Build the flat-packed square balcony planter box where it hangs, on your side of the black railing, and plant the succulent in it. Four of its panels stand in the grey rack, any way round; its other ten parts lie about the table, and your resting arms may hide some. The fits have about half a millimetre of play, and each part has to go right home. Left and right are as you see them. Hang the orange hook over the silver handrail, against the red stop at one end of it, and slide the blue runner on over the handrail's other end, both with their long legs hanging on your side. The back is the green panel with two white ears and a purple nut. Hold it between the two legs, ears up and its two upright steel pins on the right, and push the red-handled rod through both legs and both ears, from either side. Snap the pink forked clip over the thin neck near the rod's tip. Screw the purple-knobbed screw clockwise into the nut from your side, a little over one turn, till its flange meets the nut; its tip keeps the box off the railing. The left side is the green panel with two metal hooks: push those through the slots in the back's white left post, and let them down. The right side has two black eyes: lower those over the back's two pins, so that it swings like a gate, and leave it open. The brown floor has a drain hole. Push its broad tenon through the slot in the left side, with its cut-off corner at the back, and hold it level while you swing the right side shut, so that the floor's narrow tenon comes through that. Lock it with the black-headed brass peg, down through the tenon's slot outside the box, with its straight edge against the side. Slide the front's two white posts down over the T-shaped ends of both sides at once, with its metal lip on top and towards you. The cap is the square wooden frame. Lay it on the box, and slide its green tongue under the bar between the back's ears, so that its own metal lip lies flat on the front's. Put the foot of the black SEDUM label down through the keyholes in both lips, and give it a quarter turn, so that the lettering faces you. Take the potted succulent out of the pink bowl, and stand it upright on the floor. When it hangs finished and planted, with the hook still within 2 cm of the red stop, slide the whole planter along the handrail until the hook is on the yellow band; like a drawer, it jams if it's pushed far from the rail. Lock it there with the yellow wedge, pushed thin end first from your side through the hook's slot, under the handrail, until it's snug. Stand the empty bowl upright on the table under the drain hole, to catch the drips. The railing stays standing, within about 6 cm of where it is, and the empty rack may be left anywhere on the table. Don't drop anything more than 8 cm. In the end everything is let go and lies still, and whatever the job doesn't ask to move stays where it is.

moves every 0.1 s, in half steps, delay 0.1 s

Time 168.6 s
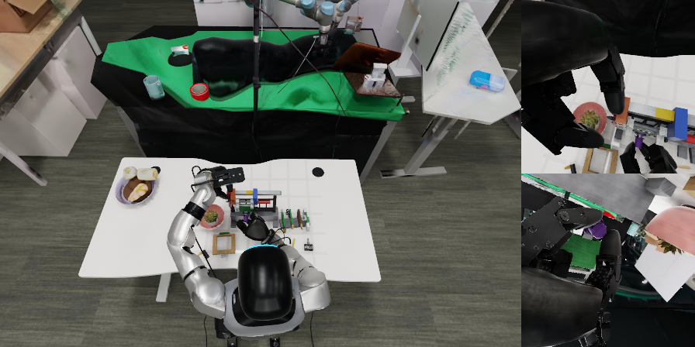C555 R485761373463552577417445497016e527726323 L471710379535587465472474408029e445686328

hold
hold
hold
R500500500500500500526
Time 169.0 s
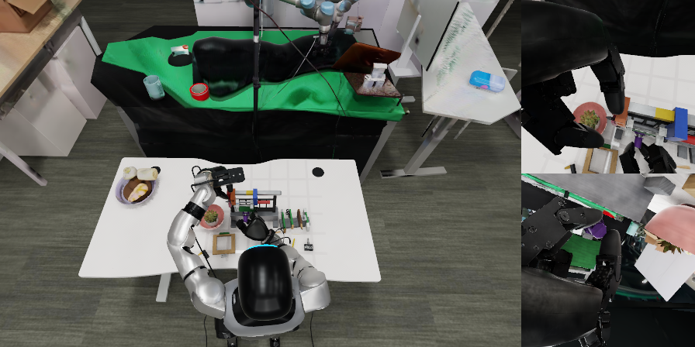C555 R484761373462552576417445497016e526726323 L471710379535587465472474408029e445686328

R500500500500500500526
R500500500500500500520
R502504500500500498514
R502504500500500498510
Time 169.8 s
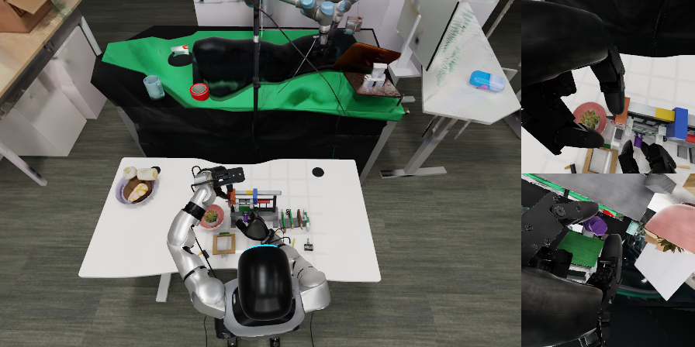C555 R484760373462552577417445496031e525726323 L471710379535587465472474408029e445686328

R500502500501500485505
R498504500501500471505
R498502500503502458505e583500522
R517506504503506452505e625504535
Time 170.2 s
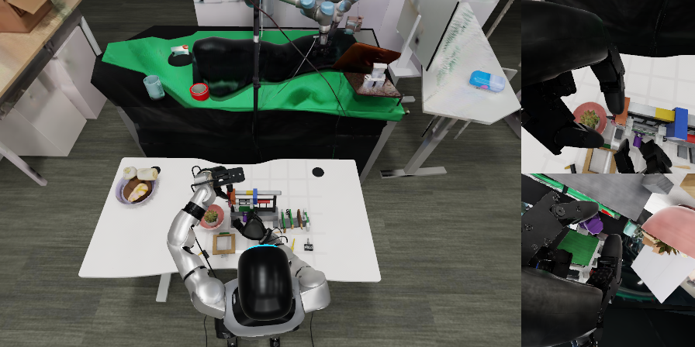C555 R482761373466555576412452496031e521725321 L471710379535587465472474408029e445686328

R520494514509506457505e675504564
R492478508509498461505e679476600
R481478498505496460505e664446622
R494482499503502458505e653426637
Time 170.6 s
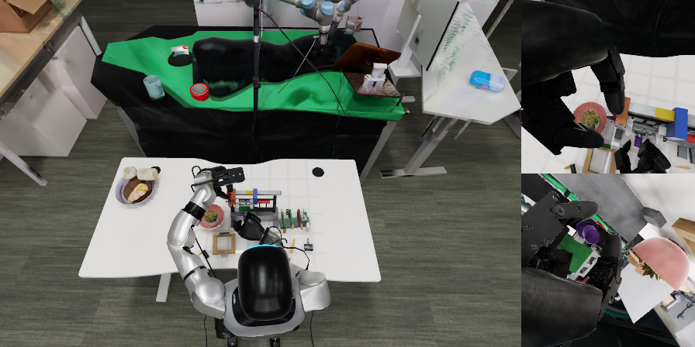C555 R484764374483562577403476498031e520730313 L471710379535587465472474408029e445686328

R505482497504506454505e654418643
R509480494503506452505e655412647
R514476491503506450505e655406653
R516472488501506451505e655400657
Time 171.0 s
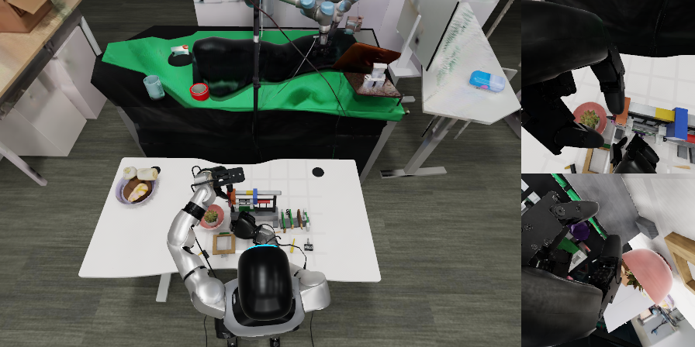C555 R481766375500563578400502499031e517728314 L471710379535587465472474408029e445686328

R519470485501508451505e654396661
R523468482501508451505e651394662
R524466480501506452505e649392665
R524464478504502456505e645392666
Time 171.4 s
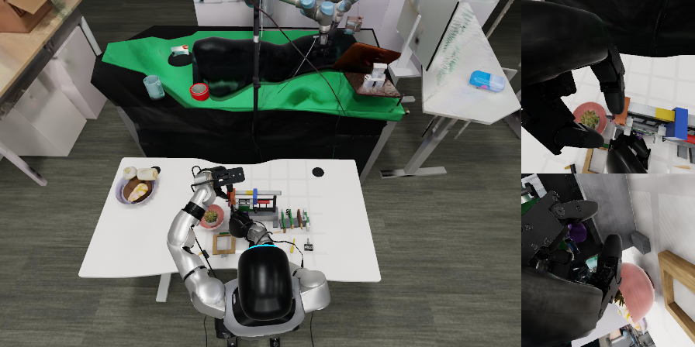C555 R481767376520562576404528502031e514725315 L471710379535587465472474408029e445686328

R522464479507500459505e639390665
R518464481510498463505e632392662
R519468483508498463500e626394662
R518470488508498465500e615394660
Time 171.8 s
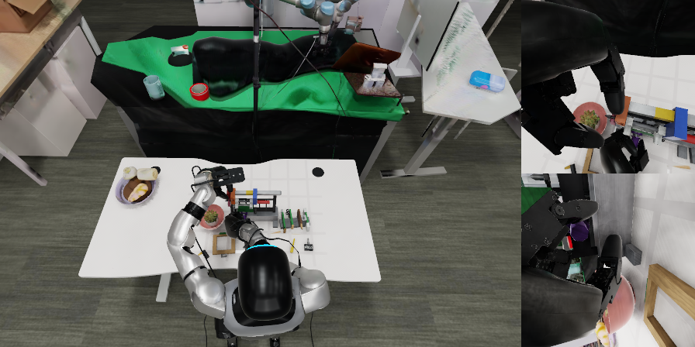C555 R482766374540554574417556503032e510722315 L471710379535587465472474408029e445686328

R517476492508498465500e604396655
R516480496508500463500e590400650
R515484501507502459500e574404641
R509488502507502457500e552410626
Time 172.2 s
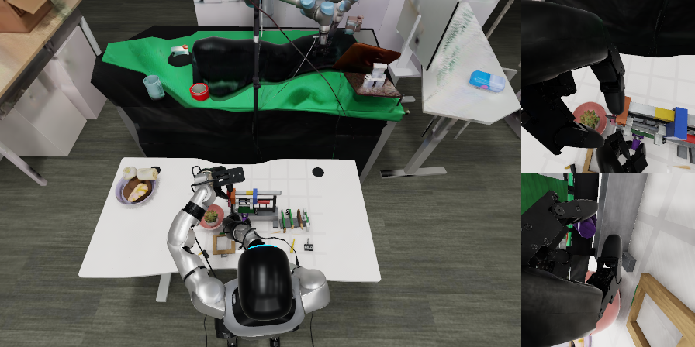C555 R484763373551542575432573505032e508719316 L471710379535587465472474408029e445686328

R500496500502500473500e555416621
R506500501501502487500e558428608
R505496505e558436598
R504492507e557438596
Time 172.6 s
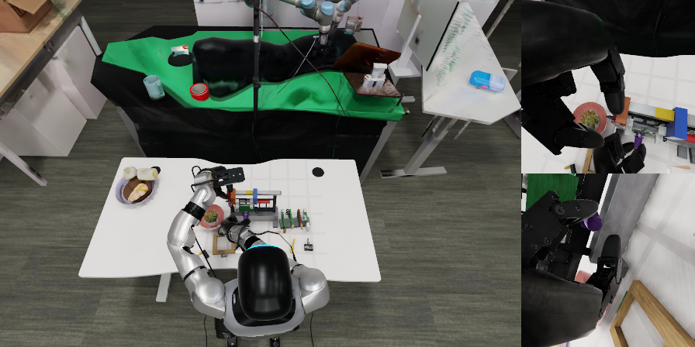C555 R484764372555537575442581503032e508717319 L471710379535587465472474408029e445686328

R502492508e557438596
R502492508e557438596
R502492508e555438596
R501494506e555438596
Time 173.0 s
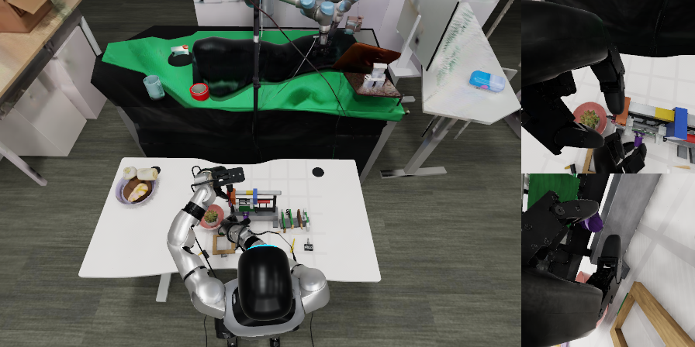C555 R484764373555535575442581505032e508717319 L471710379535587465472474408029e445686328

R501496504e555438596
R501496504e555438596
Re555438596
Re555438596
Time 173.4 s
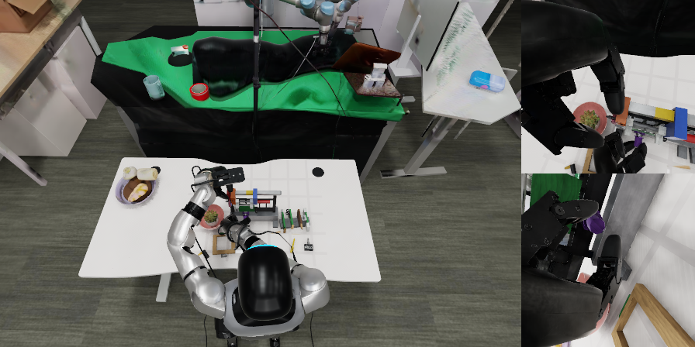C555 R484763373555535576442581505032e508717319 L471710379535587465472474408029e445686328

Re555438596
Re555438596
R504500493494506499500
R509502488486512501500
R510504481482514502500
R507506476478514503500
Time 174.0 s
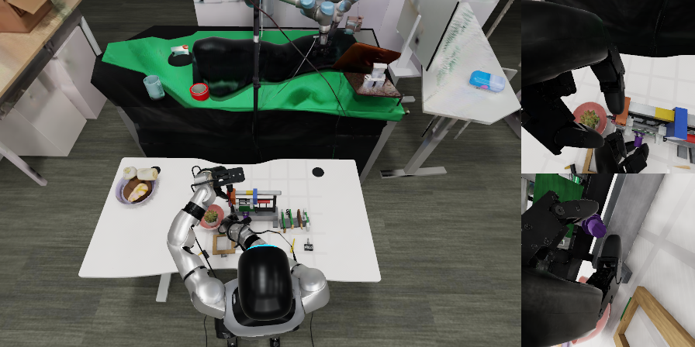C555 R485762373559537572442581505032e507716319 L471710379535587465472474408029e445686328

R509506477480516501500
R507506476478516501500
R506508480484510502500e490486500
R506510480484508502500e489486498
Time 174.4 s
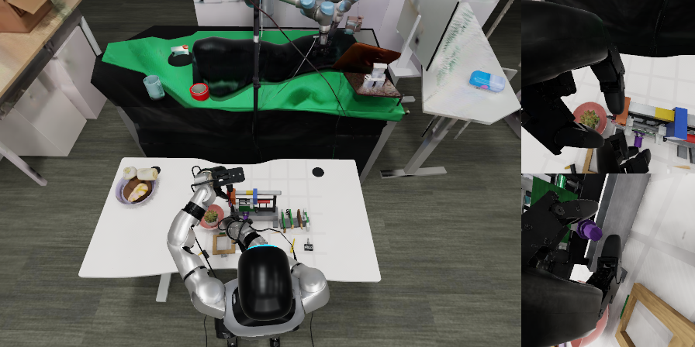C555 R486762370564545562441581502032e507714320 L471710379535587465472474408029e445686328

R509506484485508499500
R507506484485506499500
R509508484485508499500
R508508482484508500500
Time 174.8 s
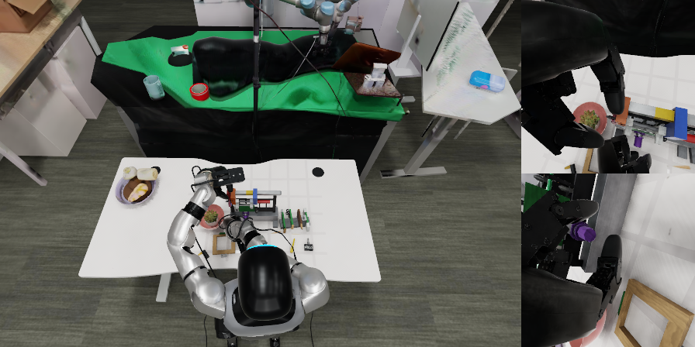C555 R487762368567550555441580499032e505712320 L471710379535587465472474408029e445686328

R504506483485508499500
R501506485490504500500
R497506488494500501500
R499504494
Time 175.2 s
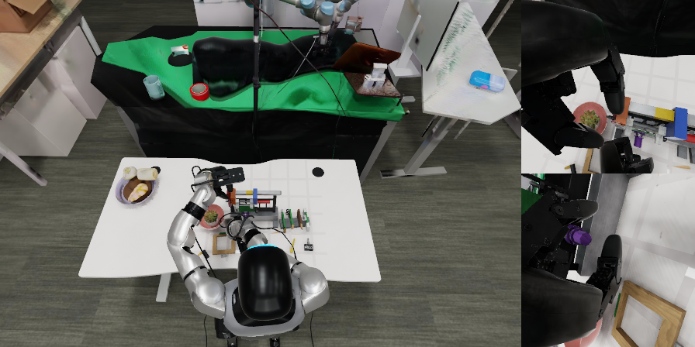C555 R488762367570552549441581498032e506711321 L471710379535587465472474408029e445686328

R496506493
R496506493
R496506493
R497506495
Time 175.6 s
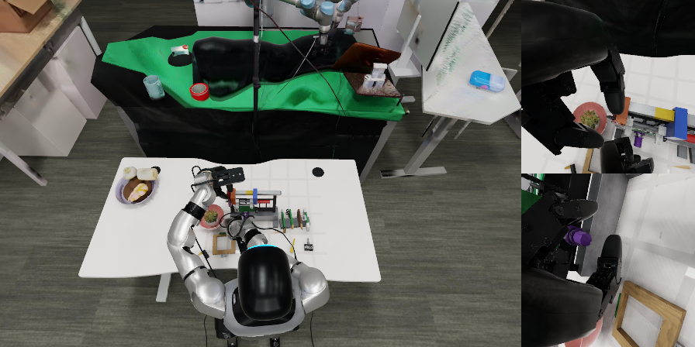C555 R488762367570552549441581498032e505711321 L471710379535587465472474408029e445686328

R499504496
R499502496
hold
hold
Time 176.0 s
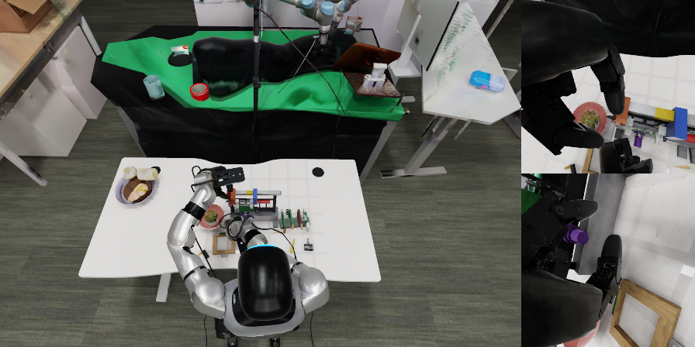C555 R488763366569553549441580497032e506711321 L471710379535587465472474408029e445686328

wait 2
R500502502e503498505
R503504503501500498500e506496509
R501506506503496495500e507496513
R508506515508496492500e510496516
